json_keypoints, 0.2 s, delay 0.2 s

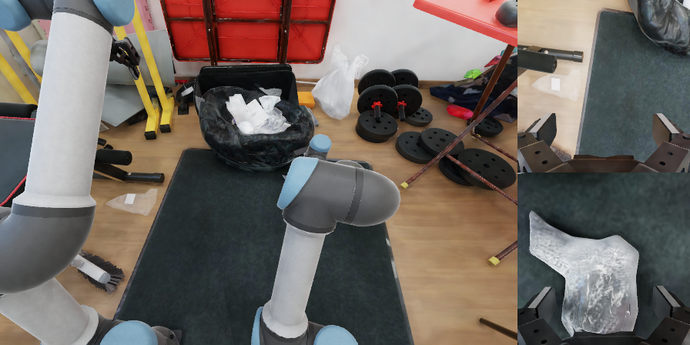R 669 -255 29, 16 8 -98, 42 -91 0, 85. L 548 315 603, 17 -2 -98, 7 -100 3, 85. Camera -55 -60 953, 64 1 -77, 2 -100 1
{"right": {"points": [649.3, -264.6, 147.3, 646.7, -207.6, 29.4, 690.9, -302.7, 29.1]}, "left": {"points": [527.3, 317.4, 721.3, 551.9, 262.9, 604.9, 544.4, 367.4, 601.5]}}

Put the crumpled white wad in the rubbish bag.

{"right": {"points": [648.6, -262.5, 142.7, 653.3, -220.9, 24.8, 682.7, -285.5, 24.5]}, "left": {"points": [527.4, 317.4, 721.2, 552.1, 262.7, 604.8, 544.5, 367.3, 601.3]}}
